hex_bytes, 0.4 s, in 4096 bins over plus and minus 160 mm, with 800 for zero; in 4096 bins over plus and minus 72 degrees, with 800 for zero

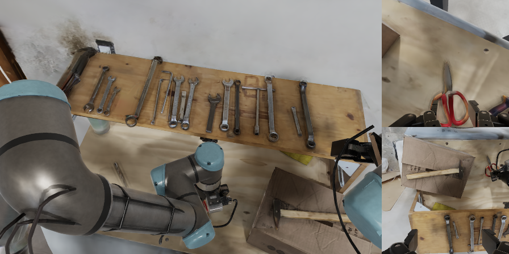R 333 531 316, 8 89 44, -98 -2 21, 87. L 49 995 420, 0 100 0, -98 0 -22, 47. Camera 1085, 0 80 60, 100 0 0

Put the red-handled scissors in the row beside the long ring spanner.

8008008008008008000088038037FF800800800776
